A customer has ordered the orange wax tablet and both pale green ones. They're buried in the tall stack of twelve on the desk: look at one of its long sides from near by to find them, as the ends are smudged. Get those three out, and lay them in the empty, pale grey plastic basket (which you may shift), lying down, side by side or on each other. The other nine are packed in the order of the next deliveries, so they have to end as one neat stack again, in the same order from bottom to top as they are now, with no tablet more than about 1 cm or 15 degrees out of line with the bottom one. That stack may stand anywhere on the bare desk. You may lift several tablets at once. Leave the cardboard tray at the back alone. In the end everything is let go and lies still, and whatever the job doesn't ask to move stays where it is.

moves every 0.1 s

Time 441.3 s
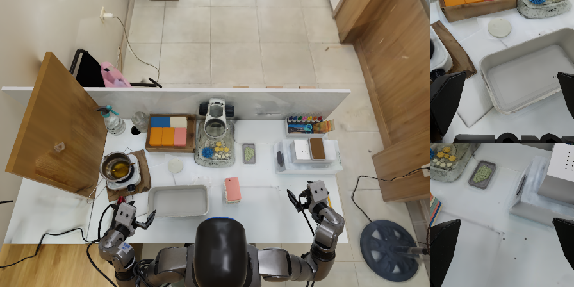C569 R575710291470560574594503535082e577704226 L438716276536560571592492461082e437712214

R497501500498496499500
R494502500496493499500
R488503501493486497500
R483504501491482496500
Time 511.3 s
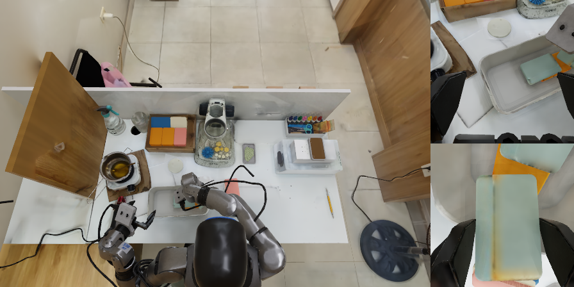C569 R488745286523595479474527593055e511686271 L438716276536560571592492461082e437712214

R489488500500506510490e509485510
R484492499500508516490e515488511
R482496496500509519490
R480498495501510521490
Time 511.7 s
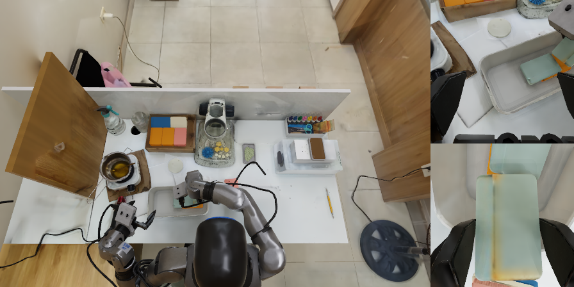C569 R484743287504598480479521596055e516683275 L438716276536560571592492461082e437712214

R478498495501509522490
R477498496502508522490
R478498497503508523490
R478499497504508523490
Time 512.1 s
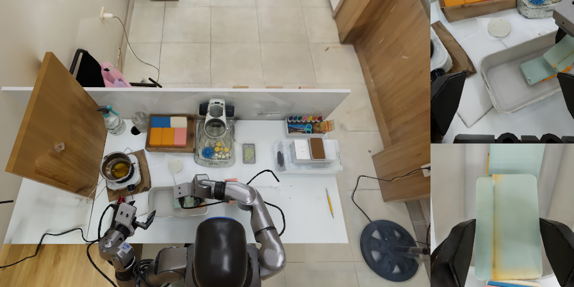C569 R479746286479596483486515598055e525689277 L438716276536560571592492461082e437712214

R479499498504507524490
R479500499505506523490
R481500501505505521490
R483497501505503517490
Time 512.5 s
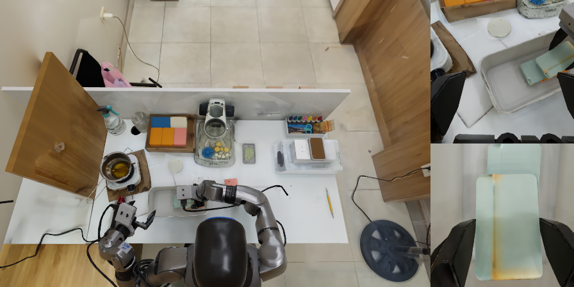C569 R475749284457589488491509599055e533698275 L438716276536560571592492461082e437712214

R486496503505503515490
R487496502504502514490
R487497501504502514490
R488496501504502512490
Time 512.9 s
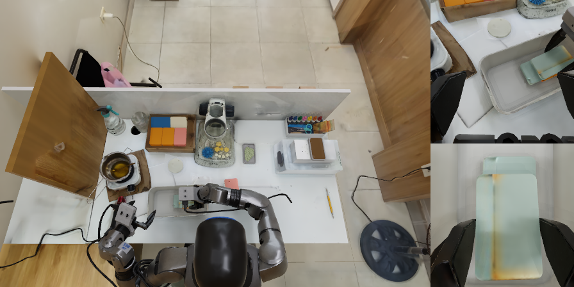C569 R472751284445583493494505600055e536703273 L438716276536560571592492461082e437712214

R489495501504502511490
R490495502503501510490
R492494502502501508490
R493493501501500505490
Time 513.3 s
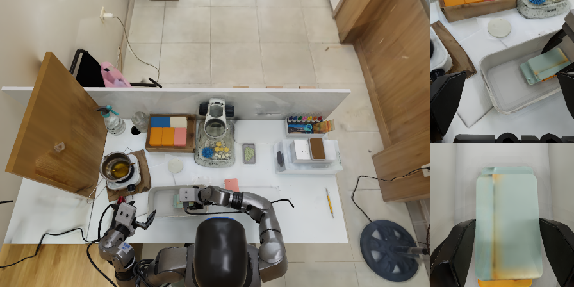C569 R471751285439579496496502600055e538706271 L438716276536560571592492461082e437712214

R496494501501500503490
R496494501
R496493500
R496494500
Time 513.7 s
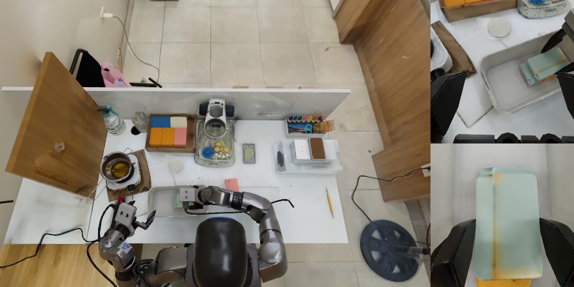C569 R470751285438579496496501600055e538706271 L438716276536560571592492461082e437712214

R496494499
R498497500
R499498500
hold
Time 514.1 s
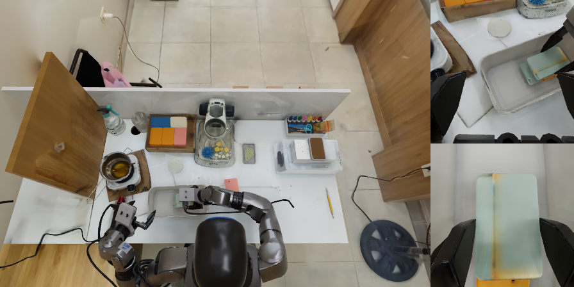C569 R470750285437578497496501600055e538706271 L438716276536560571592492461082e437712214

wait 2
R500504499
R500509499
R500511499
R500511498
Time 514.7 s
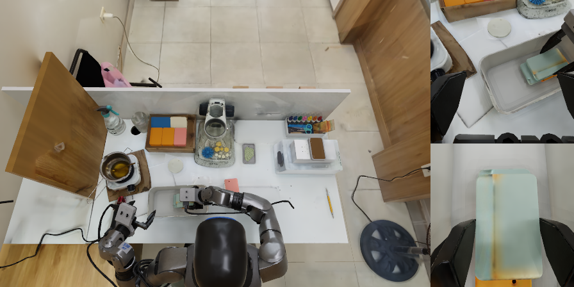C569 R470752285437577497496501600055e538707270 L438716276536560571592492461082e437712214

R499507498
R500504498
R500502499500499500514
R500502499500499500511
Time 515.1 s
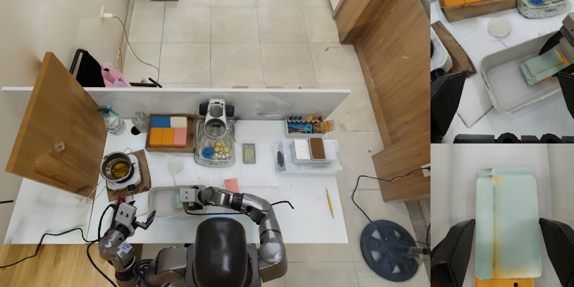C569 R469753285436577497496501600061e538707270 L438716276536560571592492461082e437712214

R500502499500500500507
R501503499
R501502499
hold
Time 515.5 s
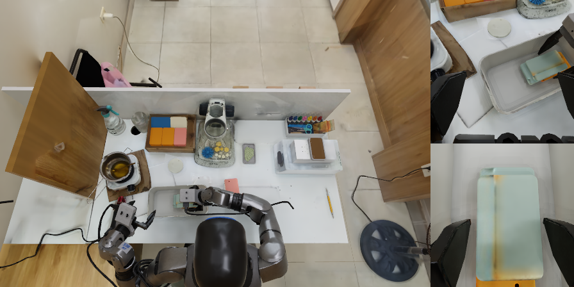C569 R470753285436577496496501600065e538707270 L438716276536560571592492461082e437712214

R500494499
R500488500
R500472500
R500459501
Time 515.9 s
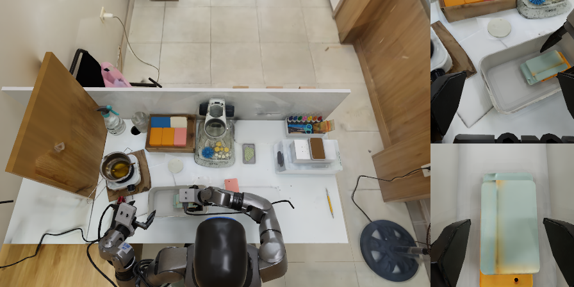C569 R470748284437578497496501600065e538705271 L438716276536560571592492461082e437712214

R507451500500500494505
R513448499500500489505
R516459499499500488505
R514471497498501490500
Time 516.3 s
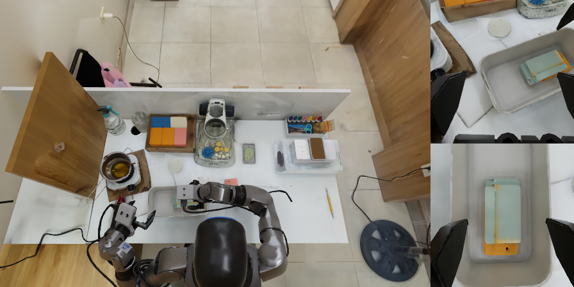C569 R473733285446584498495500600070e537697276 L438716276536560571592492461082e437712214

R508486498498501495500
R504492500
R501496501
R501497502
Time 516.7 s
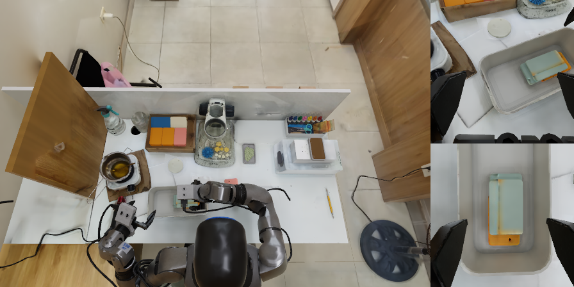C569 R475731284449586497495501600070e536695277 L438716276536560571592492461082e437712214

R500497502
R500497502
R500497501
R500498501
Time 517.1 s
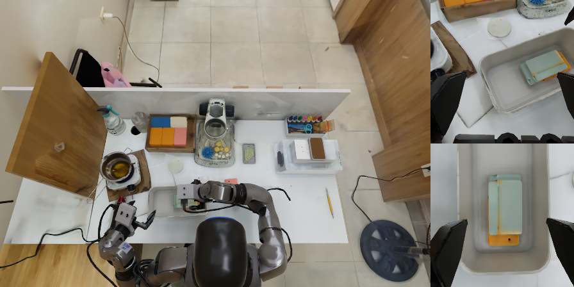C569 R475730284449586497496501600070e536695277 L438716276536560571592492461082e437712214

hold
hold
hold
hold
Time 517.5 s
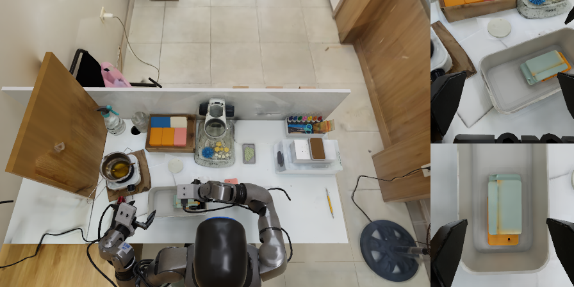C569 R475730284449586497496501600070e536695277 L438716276536560571592492461082e437712214

hold
hold
hold
hold
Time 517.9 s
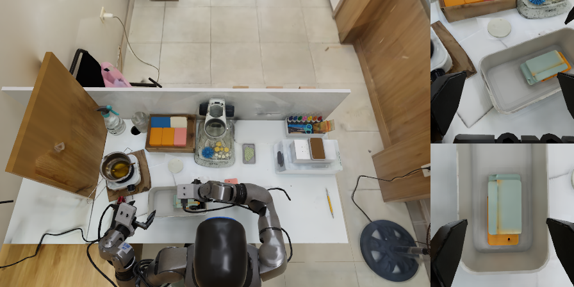C569 R475730284449586497496501600070e536695277 L438716276536560571592492461082e437712214

hold
hold
hold
hold
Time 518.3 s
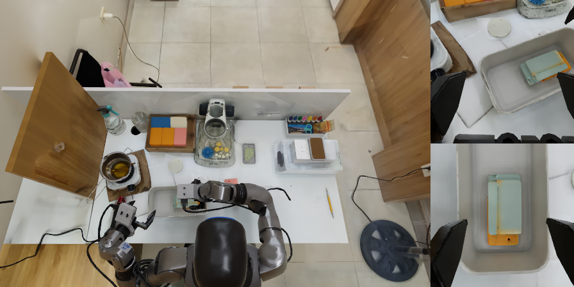C569 R475730284449586497496501600070e536695277 L438716276536560571592492461082e437712214

done
